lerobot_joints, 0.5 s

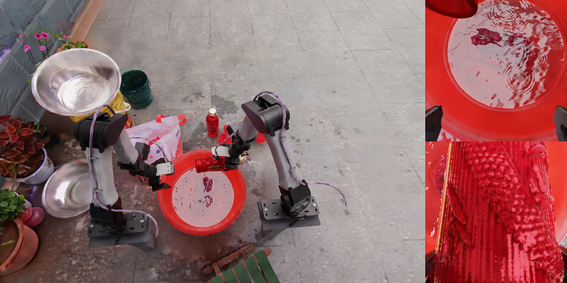R joints 23 138 56 2 -25 -64, 292 -110 257, -2 45 -89, 100 0 -3, 80. L joints -13 128 31 18 34 71, 224 161 287, 3 -58 -81, -100 -5 0, 89. Camera -195 -25 1248, 53 -3 -85, -9 -100 -2
{"right_j1.pos": 22.9, "right_j2.pos": 137.9, "right_j3.pos": 55.8, "right_j4.pos": 2.0, "right_j5.pos": -24.9, "right_j6.pos": -64.5, "right_grip.pos": 90, "left_j1.pos": -13.1, "left_j2.pos": 127.6, "left_j3.pos": 30.5, "left_j4.pos": 18.0, "left_j5.pos": 34.0, "left_j6.pos": 70.8, "left_grip.pos": 100}

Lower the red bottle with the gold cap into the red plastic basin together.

{"right_j1.pos": 16.6, "right_j2.pos": 133.2, "right_j3.pos": 64.1, "right_j4.pos": -23.9, "right_j5.pos": -16.3, "right_j6.pos": -77.4, "right_grip.pos": 43, "left_j1.pos": -12.7, "left_j2.pos": 127.2, "left_j3.pos": 30.1, "left_j4.pos": 15.9, "left_j5.pos": 35.5, "left_j6.pos": 74.6, "left_grip.pos": 100}
